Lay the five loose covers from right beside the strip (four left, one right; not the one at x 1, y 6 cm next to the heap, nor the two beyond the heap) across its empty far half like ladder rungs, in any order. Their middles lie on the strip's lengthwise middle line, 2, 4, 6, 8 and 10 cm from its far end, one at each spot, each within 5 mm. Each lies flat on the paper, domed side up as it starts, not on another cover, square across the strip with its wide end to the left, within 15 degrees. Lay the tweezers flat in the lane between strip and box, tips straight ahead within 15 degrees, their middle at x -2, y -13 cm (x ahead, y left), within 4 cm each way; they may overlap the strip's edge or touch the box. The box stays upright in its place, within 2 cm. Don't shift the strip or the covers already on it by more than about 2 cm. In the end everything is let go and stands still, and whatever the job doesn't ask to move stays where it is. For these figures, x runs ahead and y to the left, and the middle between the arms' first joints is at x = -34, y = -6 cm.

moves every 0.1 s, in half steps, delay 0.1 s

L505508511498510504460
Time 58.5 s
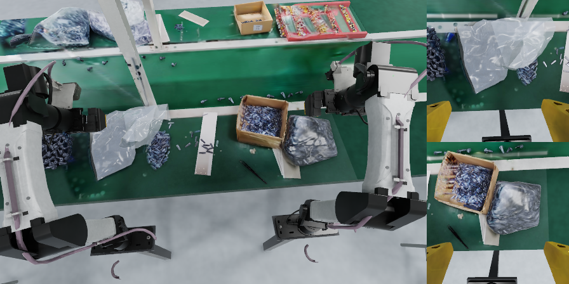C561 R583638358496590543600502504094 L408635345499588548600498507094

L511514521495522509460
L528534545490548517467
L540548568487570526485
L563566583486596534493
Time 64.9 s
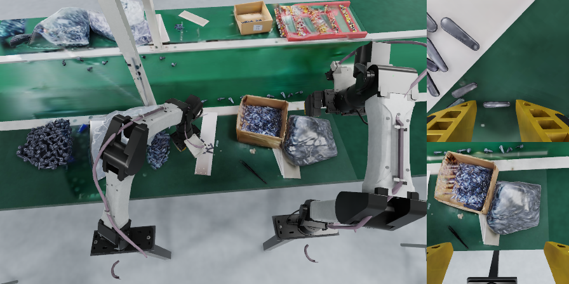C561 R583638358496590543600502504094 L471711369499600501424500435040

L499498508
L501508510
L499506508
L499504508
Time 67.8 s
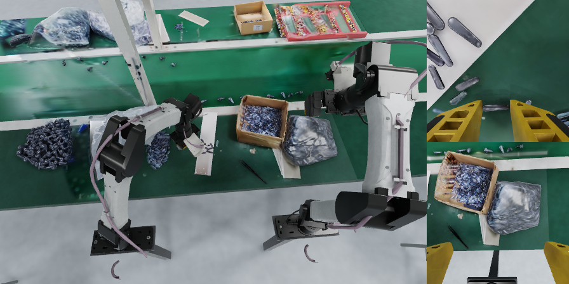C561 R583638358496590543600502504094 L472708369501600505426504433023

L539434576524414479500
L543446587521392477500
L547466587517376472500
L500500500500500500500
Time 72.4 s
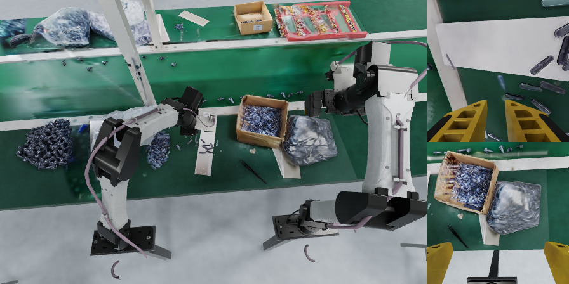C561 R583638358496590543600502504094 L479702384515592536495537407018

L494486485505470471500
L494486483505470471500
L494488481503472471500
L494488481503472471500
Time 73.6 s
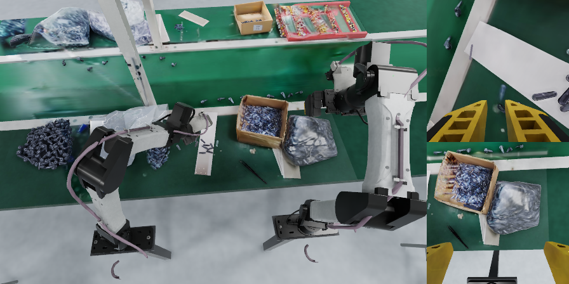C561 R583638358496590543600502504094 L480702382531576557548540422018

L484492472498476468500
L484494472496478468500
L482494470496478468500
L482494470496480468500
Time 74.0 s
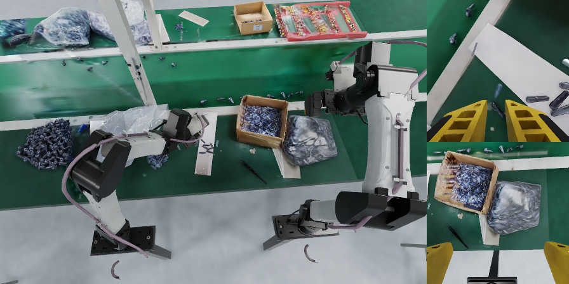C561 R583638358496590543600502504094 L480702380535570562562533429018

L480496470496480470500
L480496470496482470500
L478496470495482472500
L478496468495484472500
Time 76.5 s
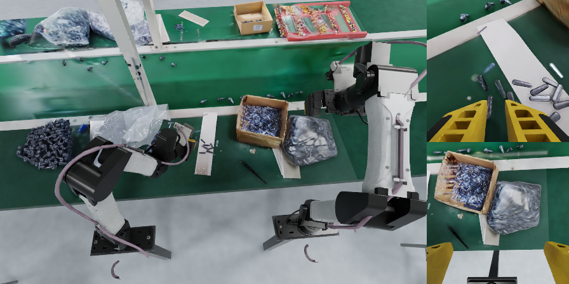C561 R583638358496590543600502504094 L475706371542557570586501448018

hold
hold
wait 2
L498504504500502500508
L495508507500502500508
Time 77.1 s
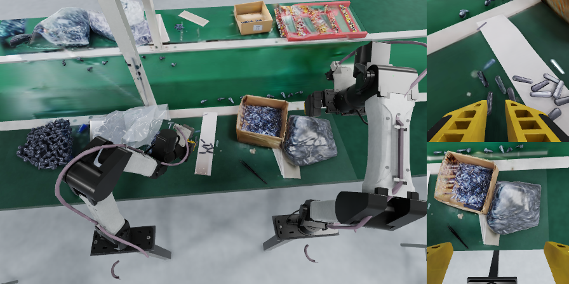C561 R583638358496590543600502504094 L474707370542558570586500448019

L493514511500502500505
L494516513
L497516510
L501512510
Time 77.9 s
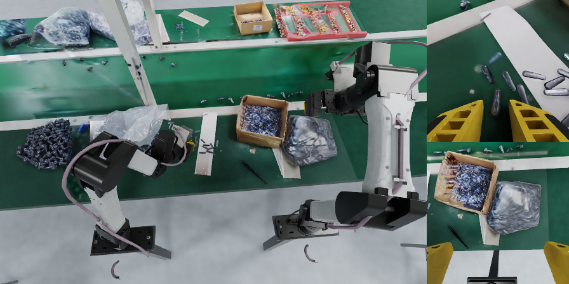C561 R583638358496590543600502504094 L473711372543558569586499449026

L502502504
L502502504
L502502504
L502502504
L502502504
hold
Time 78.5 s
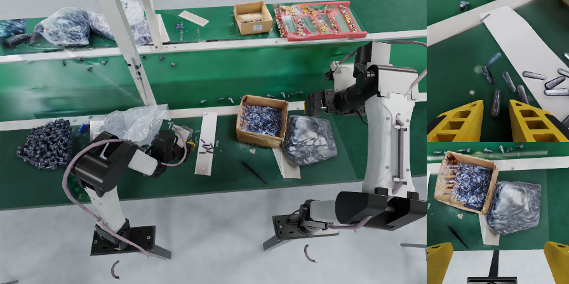C561 R583638358496590543600502504094 L473711372543558569585500448026

hold
hold
hold
hold
L500502498500500500474
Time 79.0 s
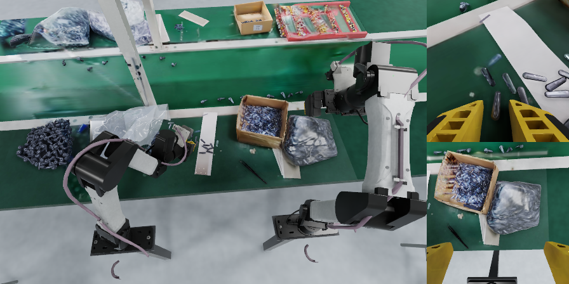C561 R583638358496590543600502504094 L473711373543558570585500448026

L500502498500500500474
L500504498500500500493
L498504498500500500494
L498504498500500500494
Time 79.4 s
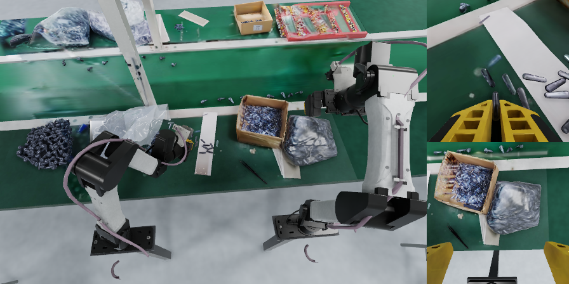C561 R583638358496590543600502504094 L473711373543557570585500448006

L498504498500500500494
L498504498
L498504496
L498504498
L498504498
L498504498
L498504498
L498504496
L498504498
L498504498
L498504498
L498504498
L500478504506500497494
L503452510511500495494
L508436513516500496494
L510418517520500498494
L519416522522504513494
L524422529522508532494
L530426529521514556494
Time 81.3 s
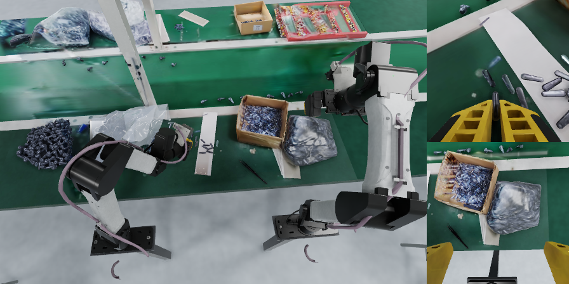C561 R583638358496590543600502504094 L473709372541561568584504446006

L533426524521522572494
L526422515521530586494
L519420510520536594494
L506422499515544603495
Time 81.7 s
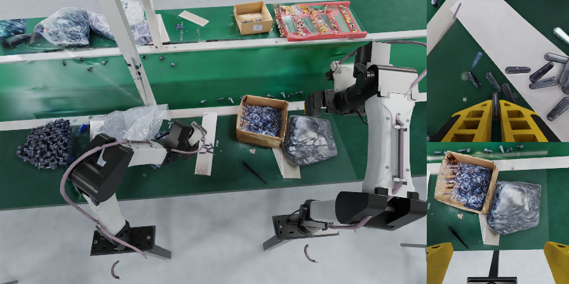C561 R583638358496590543600502504094 L477709369522579557566531432006

L499426494509552606495
L490440485502560613495
L483460478492564618495
L479470474485568621495
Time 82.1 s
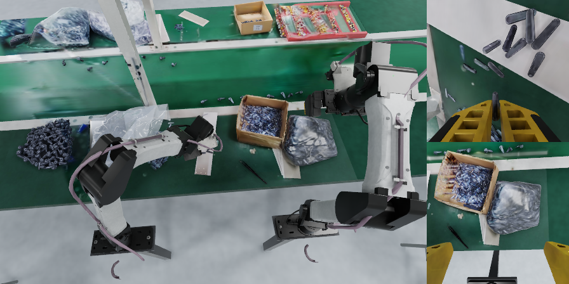C561 R583638358496590543600502504094 L475703362489588546516547413006

L479470480480570617495
L489466491482566601495
L496466500483562589495
L501466508490548564495
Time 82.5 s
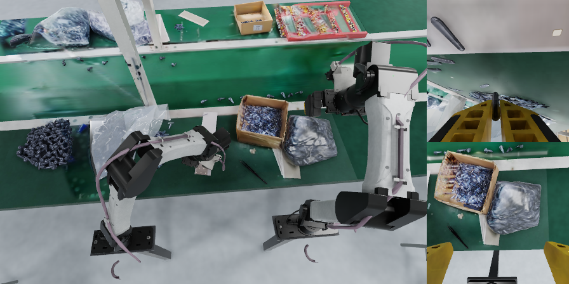C561 R583638358496590543600502504094 L471704354451579538461519410006

L508470513495536545495
L510470517503524524495
L514472516509516511495
L514474514511510505495
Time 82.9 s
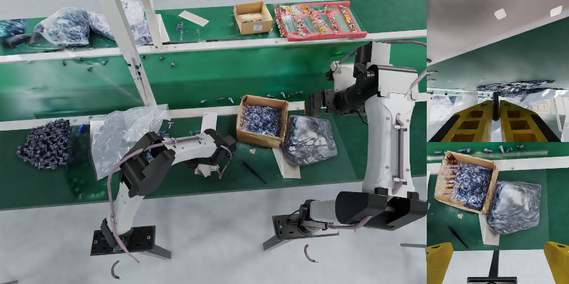C561 R583638358496590543600502504094 L470703354440569540444499417006

L514476512510508503495
L514478512510506501495
L514478512510506501495
L511482509508504501495
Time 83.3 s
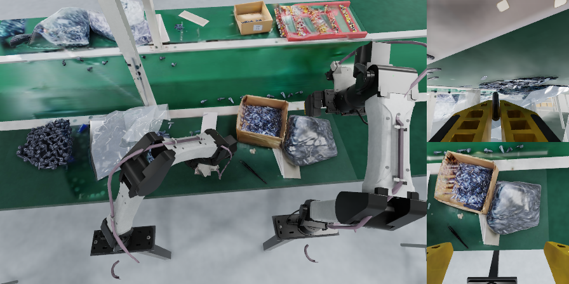C561 R583638358496590543600502504094 L470702355440568542442499418006

L507486505506502499495
L502490504
L500494502
L500494502
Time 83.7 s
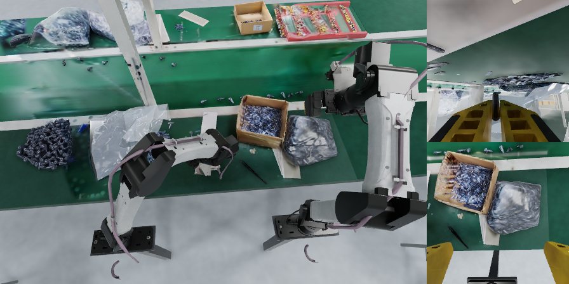C561 R583638358496590543600502504094 L471700355440566545441501419006

L500496502
L500496500
L500496500
L500496500
L500496500
L500496500
L500496500
hold
L500496500
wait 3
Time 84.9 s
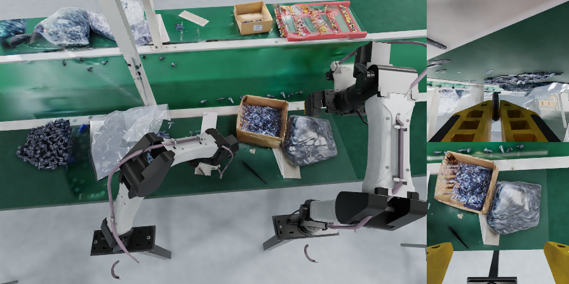C561 R583638358496590543600502504094 L471699356440566545441502419006

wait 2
L500506500
L500510500
L498516498
L498520498
L496522497
L491524493497500504495
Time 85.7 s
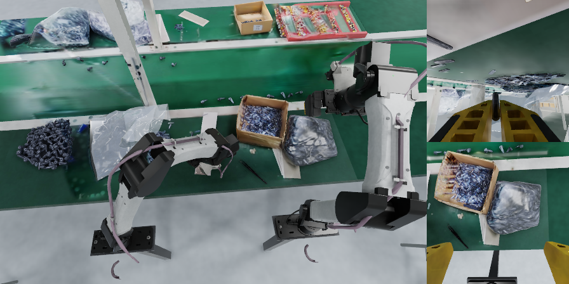C561 R583638358496590543600502504094 L472700356442567546441504419006

L491524493495500507495
L489522491495500507495
L491522493495500507495
L491522493495500507495
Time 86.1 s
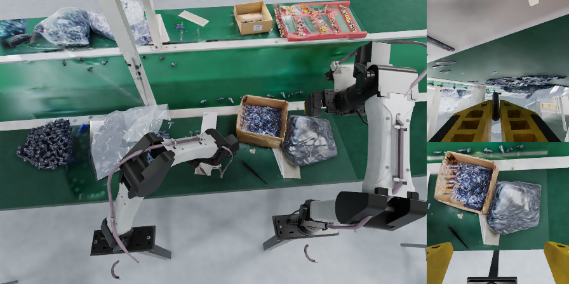C561 R583638358496590543600502504094 L472700356442567546441505419006

L491520493495500507495
L489522493495500507495
L491520493495500507495
L493518495497500504495
L496514497
L496510497
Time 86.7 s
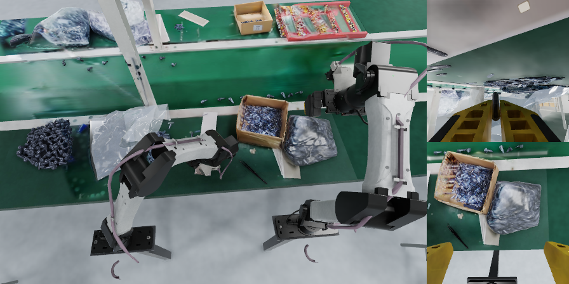C561 R583638358496590543600502504094 L471702356441567545441503419006

L498506498
hold
hold
hold
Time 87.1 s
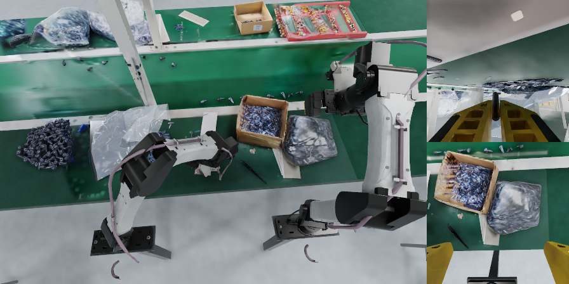C561 R583638358496590543600502504094 L471703355440566545441502419006

L500500500500500500519
L500500500500500500519
L500500500500500500513
hold
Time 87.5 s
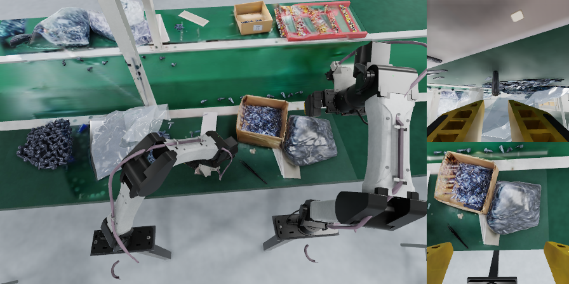C561 R583638358496590543600502504094 L471703355440566545441502419024

hold
hold
hold
hold
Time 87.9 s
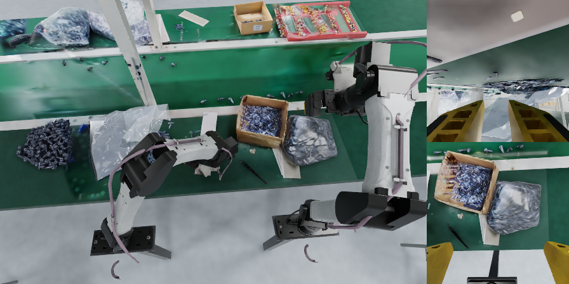C561 R583638358496590543600502504094 L471703355440566545441502419024

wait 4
L502486502502500498500
L507470505505500493500
L509466507514492486500
L509460507524486479500
L509460509538470467500
L507460507551456459500
L505464507566442450500
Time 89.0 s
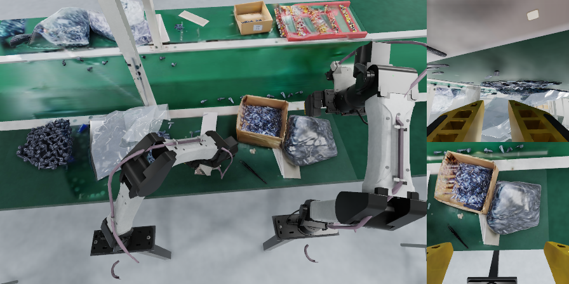C561 R583638358496590543600502504094 L471702355441567545447511416024

L505466507576432444500
L505464507587422437500
L505464507594418432500
L507468507598416428500
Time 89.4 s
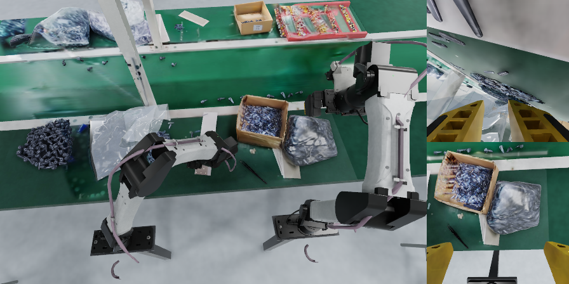C561 R583638358496590543600502504094 L471702355440565547482547414024

L505468505600416427500
L507468505602416425500
L507470507603416423500
L507472507603418423500
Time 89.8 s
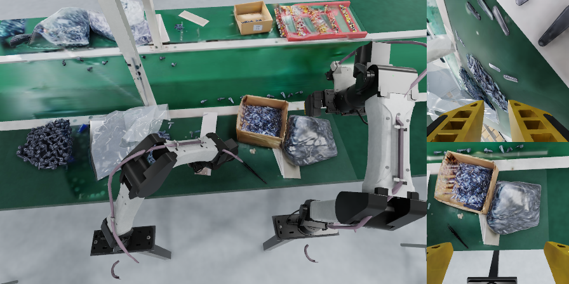C561 R583638358496590543600502504094 L470701355440561551532577445024

L505472507603418423500
L505474507601420421500
L505476507601424423500
L505478505598428426500
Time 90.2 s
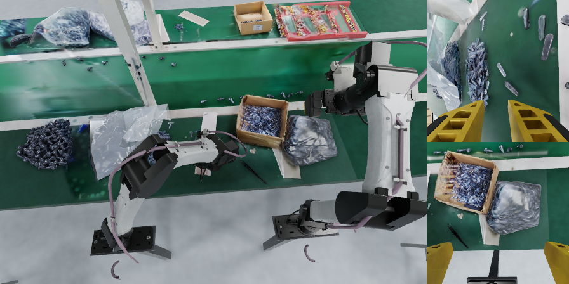C561 R583638358496590543600502504094 L471701356439558554569572502024

L507476507596432428500
L507478507589438433500
L505480505583444437500
L501494506570452449500
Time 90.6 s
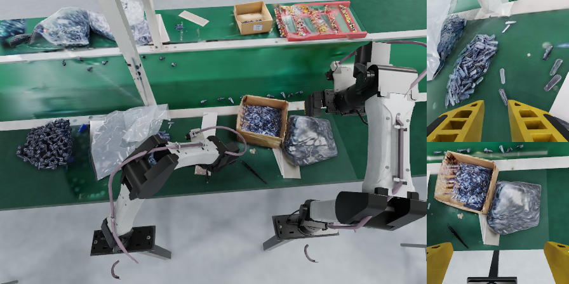C561 R583638358496590543600502504094 L471700356438554557578536551024

L498506504559460458500
L495520507545470472500
L491530505534478482500
L489526507521486491500
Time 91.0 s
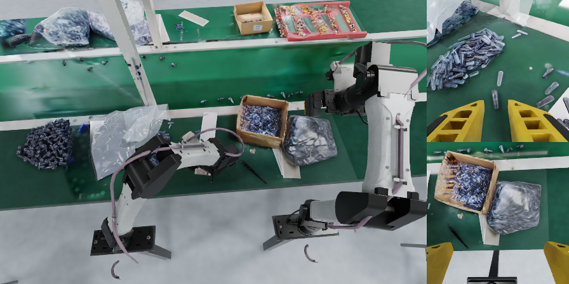C561 R583638358496590543600502504094 L471703357437552558570506571024

L487518508514492498500
L491506509510496501500
L495498507508498501500
L495492507508498501500
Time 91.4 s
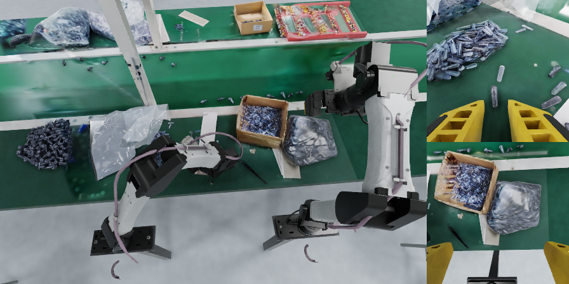C561 R583638358496590543600502504094 L470708356437551558568501573024

L495492507508498501500
L495492507508500501500
L495492507508500501500
L497492506506500501500
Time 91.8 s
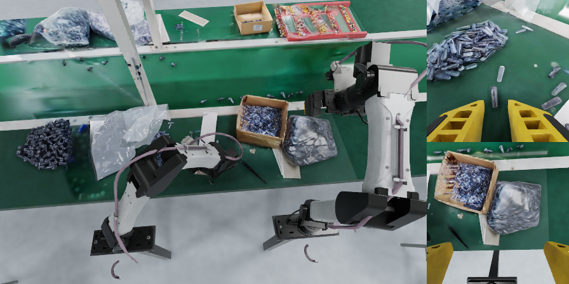C561 R583638358496590543600502504094 L470708357436550559568500574024

L499492506
L498494504
L500496502
L500496502
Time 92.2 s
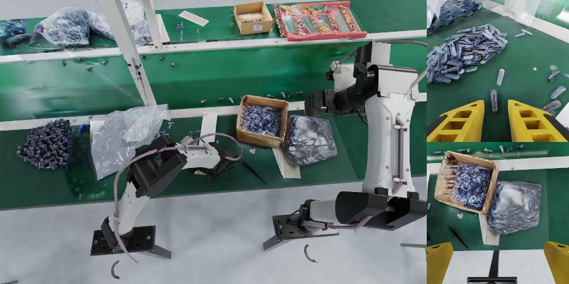C561 R583638358496590543600502504094 L470707357436548560568499574024

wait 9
L498502500500498500500
L496508502500496500500
L494516503498494500500
L492524503498492498500
L494530503498492500500
L496534500498494500500
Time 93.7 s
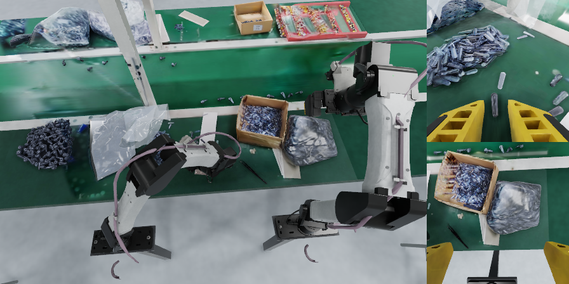C561 R583638358496590543600502504094 L468707358435548559566498575024

L502532500
L504526500
L504522500
L504520500
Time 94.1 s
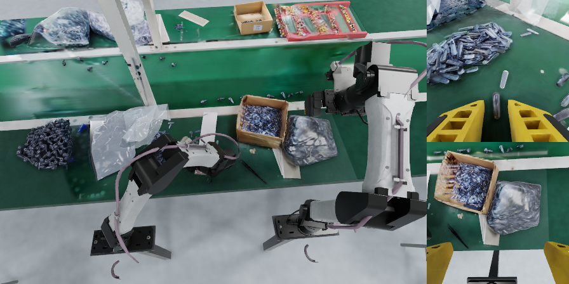C561 R583638358496590543600502504094 L468710358434548558565498576024

L504518500
L504518500
L504514500
L504508500
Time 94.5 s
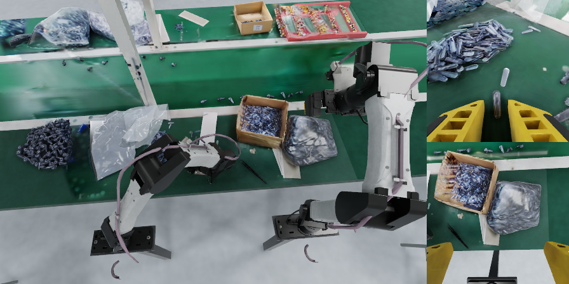C561 R583638358496590543600502504094 L468711358433547558565499576024

L504506500
L502506498
L500506498
L500506496
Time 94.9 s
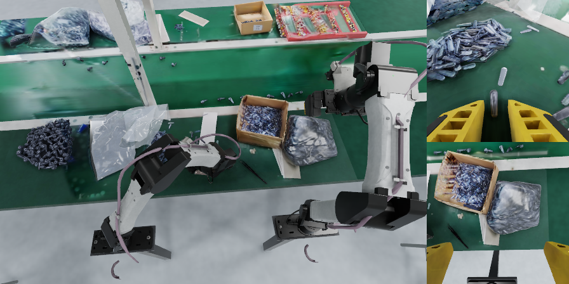C561 R583638358496590543600502504094 L468711358434548558565498576024

L500506496
L500506496
L500506496
L500506498
L500506498
L500506496
L500506496496500497500
L498506496493500493500
L496504497491500493500
L495504495489500491500
L495504493489498491500
L493504491489498491500
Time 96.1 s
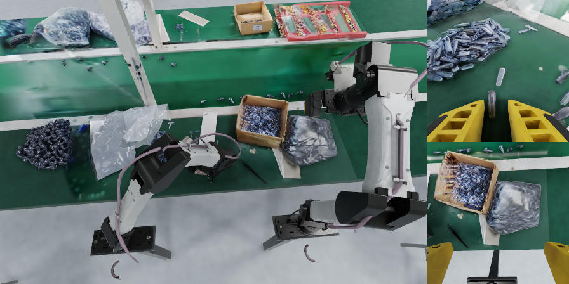C561 R583638358496590543600502504094 L468711359434548558565498576024

L495504491491498491500
L493504491491498493500
L493504491491498493500
L495502491491498493500
